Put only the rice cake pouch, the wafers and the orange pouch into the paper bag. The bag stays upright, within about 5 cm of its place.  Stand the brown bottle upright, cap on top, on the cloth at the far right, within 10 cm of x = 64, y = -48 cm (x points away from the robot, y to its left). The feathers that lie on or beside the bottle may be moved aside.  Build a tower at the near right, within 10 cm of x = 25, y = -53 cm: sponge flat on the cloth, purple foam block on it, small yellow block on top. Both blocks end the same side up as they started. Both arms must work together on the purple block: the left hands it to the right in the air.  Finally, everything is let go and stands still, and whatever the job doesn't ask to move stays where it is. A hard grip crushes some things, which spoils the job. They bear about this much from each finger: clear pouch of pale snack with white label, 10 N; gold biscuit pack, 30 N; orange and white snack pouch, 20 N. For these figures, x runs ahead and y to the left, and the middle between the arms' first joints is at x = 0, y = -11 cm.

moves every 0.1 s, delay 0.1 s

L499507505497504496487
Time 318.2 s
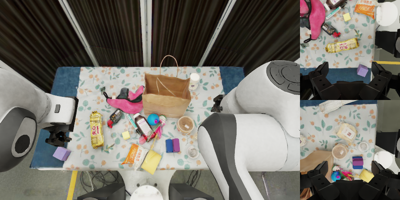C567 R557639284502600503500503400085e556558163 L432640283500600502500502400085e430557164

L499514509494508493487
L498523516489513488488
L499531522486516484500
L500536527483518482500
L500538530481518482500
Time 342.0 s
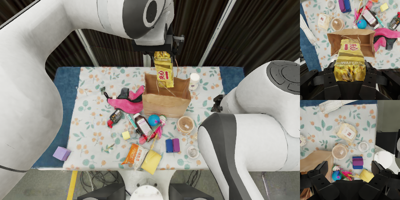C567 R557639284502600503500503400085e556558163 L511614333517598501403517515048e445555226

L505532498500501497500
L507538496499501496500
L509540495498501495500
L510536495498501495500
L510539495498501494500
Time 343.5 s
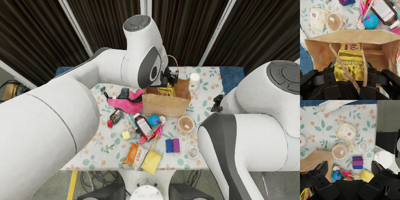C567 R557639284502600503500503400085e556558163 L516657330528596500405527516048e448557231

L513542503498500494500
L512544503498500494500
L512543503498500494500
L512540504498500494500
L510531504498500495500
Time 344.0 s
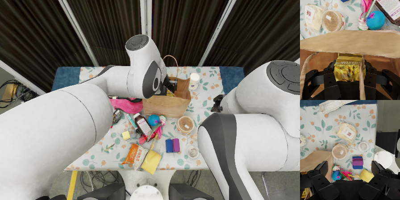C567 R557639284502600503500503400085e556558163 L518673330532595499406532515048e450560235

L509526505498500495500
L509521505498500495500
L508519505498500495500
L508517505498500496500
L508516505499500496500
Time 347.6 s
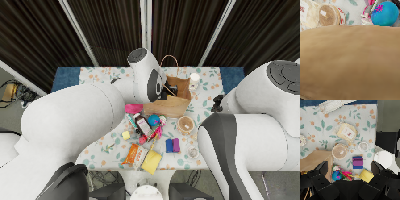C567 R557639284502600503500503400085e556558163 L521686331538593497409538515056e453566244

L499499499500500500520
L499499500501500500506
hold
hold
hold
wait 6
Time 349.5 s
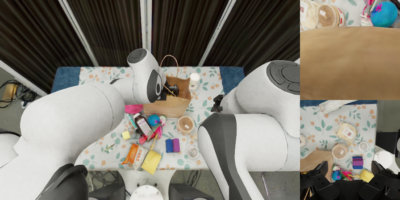C567 R557639284502600503500503400085e556558163 L521686331538593498409537515069e453566243

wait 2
L496500501500500507500
L493499501501500513500
L488498501501500521500
L487496501501499526500
L487491502501499527500
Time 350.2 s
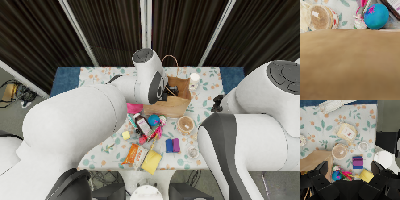C567 R557639284502600503500503400085e556558163 L518686330523597499404523517069e455565242

L488488505501498526500
L492470506501498519500
L496454507501498512500
L497439508500498507500
L496429508500498505500
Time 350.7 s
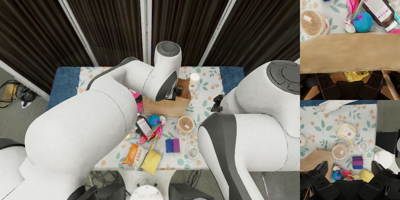C567 R557639284502600503500503400085e556558163 L518673329504600499402504518069e457563236

L495423506501497505500
L495421504501497505500
L487440491499498506507
L479459480498499506507
L472477471497499507507
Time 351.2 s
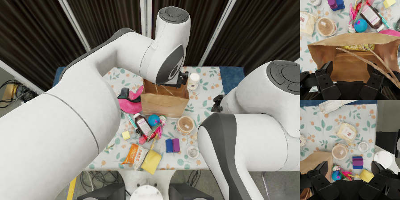C567 R557639284502600503500503400085e556558163 L517647326504600497402505519075e451557229

L474490476497499506500
L472502472497500506500
L470509468498500506500
L467513463497501506500
L471511469498501505500
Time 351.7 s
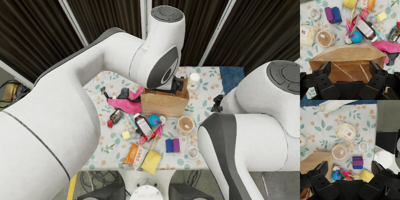C567 R557639284502600503500503400085e556558163 L509648314502600492402503519076e446554222

L472514471498502505500
L473519472498503505500
L473525470498503505500
L478523477499503504500
L478525477498503504500
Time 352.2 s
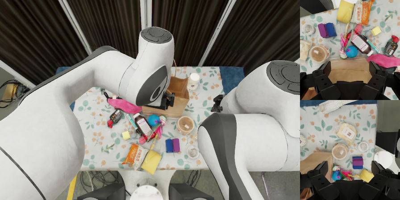C567 R557639284502600503500503400085e556558163 L502655303499599486402502522076e442552217

L479526476498503504500
L478529474497503504500
L482524479498503503500
L482526479498503503500
L483527478498503502500
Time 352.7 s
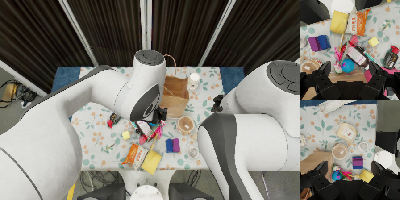C567 R557639284502600503500503400085e556558163 L496665294496598481403500525076e441551215

L482530475497503502500
L485525479498502502500
L486526479497502502500
L486527478497502501500
L485531476497502501500
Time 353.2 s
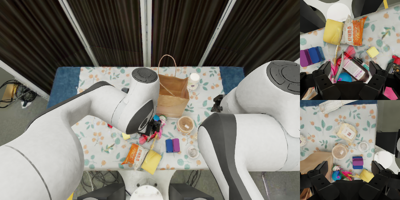C567 R557639284502600503500503400085e556558163 L490678284493597476404500529076e440551214

L488526480498502501500
L487528479497502502500
L488529479497502502500
L488530479497502502500
L490529482497502501500
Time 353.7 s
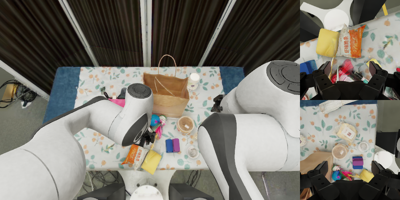C567 R557639284502600503500503400085e556558163 L485687275491596472405500531076e440551214

L492527485497502501500
L494524489497502502500
L496521493498501502500
L498519496
L500517498498501501500
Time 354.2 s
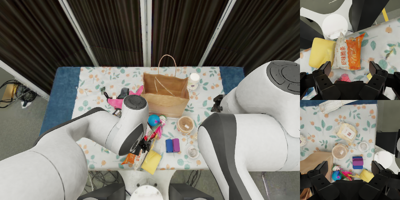C567 R557639284502600503500503400085e556558163 L481693269491595470405501532076e441551215

L500516498
L500515499
L500515499
L500515499499501502500
L501513500
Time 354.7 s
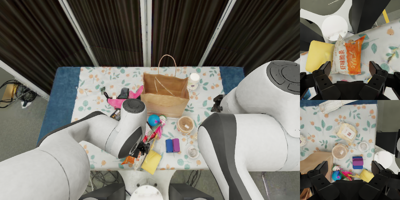C567 R557639284502600503500503400085e556558163 L479697266490594469405501532076e442551216

L502510502
L503509504
L504507504
L504507505
L504507505
L503507505
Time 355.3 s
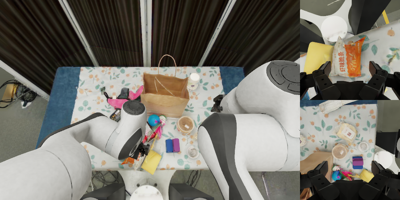C567 R557639284502600503500503400085e556558163 L480698266490594468406501533076e443552217

L503505505
L502503505
L501501505
L500499503
L498498501
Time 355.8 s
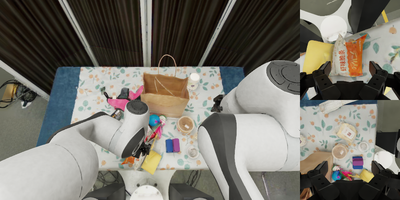C567 R557639284502600503500503400085e556558163 L481700267489594468406500534076e445553219

L497497500
L497497499
L498497499
L498497498
L499497498
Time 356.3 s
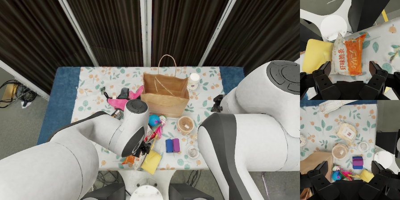C567 R557639284502600503500503400085e556558163 L481700267489594468406500533076e445553220

L499497498
L498497498
L498497499
L498497499
L499497499
L499497500
L499498500
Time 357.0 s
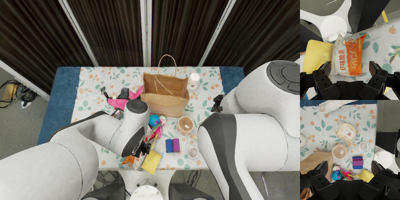C567 R557639284502600503500503400085e556558163 L481699267489594468406500533076e445553219

hold
hold
L499501499
L499501498
L499501498
hold
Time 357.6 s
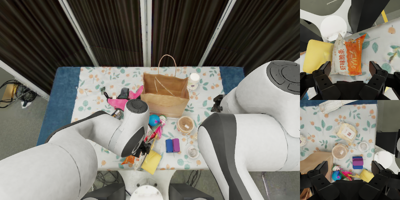C567 R557639284502600503500503400085e556558163 L480699267489594468406500533076e444552219

hold
hold
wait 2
L499514498500500500491
L498525496500500500491
L499528495500500500492
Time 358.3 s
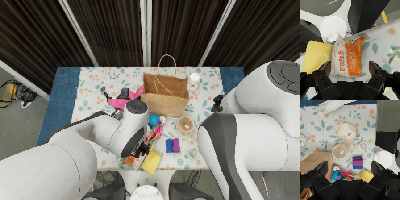C567 R557639284502600503500503400085e556558163 L479701266489594468406500533067e445553220

L500533496
L502534497
L503533498
L504531499
L504527499
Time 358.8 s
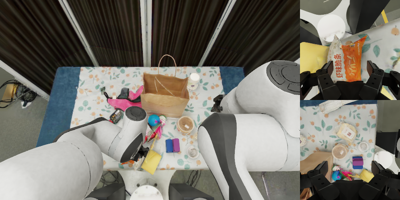C567 R557639284502600503500503400085e556558163 L478707264487594469406498534067e447554223

L505524500
L505522500
L506521500
L505521500
L505521500
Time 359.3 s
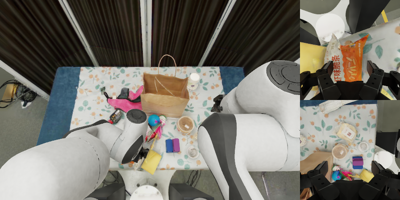C567 R557639284502600503500503400085e556558163 L478712263487594469406498533067e450556226

L505518500
L505516501
L505514501
L505512502
L506512502
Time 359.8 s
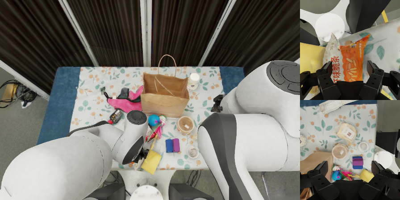C567 R557639284502600503500503400085e556558163 L478713263487594469406498533067e451557227

L506512502
L504511502
L503509502
L503505503499501500483
L503502503499501500483
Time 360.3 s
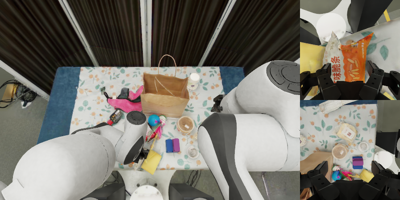C567 R557639284502600503500503400085e556558163 L478716263488594468406500533066e453558229

L503499503500500500484
L501497501
L500498499
L499498498
L499498498
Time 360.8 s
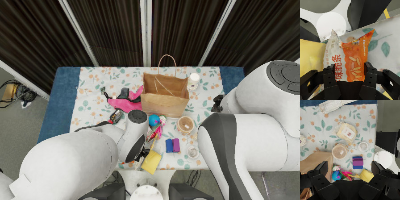C567 R557639284502600503500503400085e556558163 L479716264488594468406500533050e454558230

L499498498
L499498498
L499498498
L499498498
L499498498
L499498499
L500498499
L500498499
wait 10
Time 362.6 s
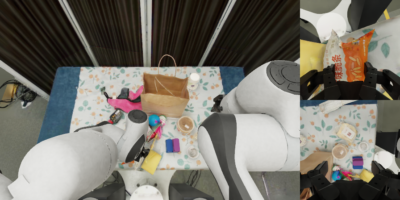C567 R557639284502600503500503400085e556558163 L479716264488594468406500533050e453558230

hold
hold
hold
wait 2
L500483501
L500465501
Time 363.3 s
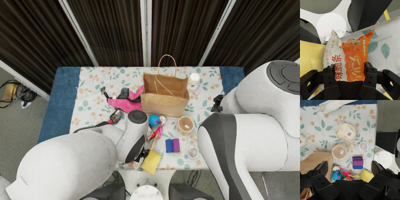C567 R557639284502600503500503400085e556558163 L479715263488594467406500533050e451557228

L506446510502500499500
L510433519504500499500
L516427531507499499500
L520427539508498499500
L523430544509497499500
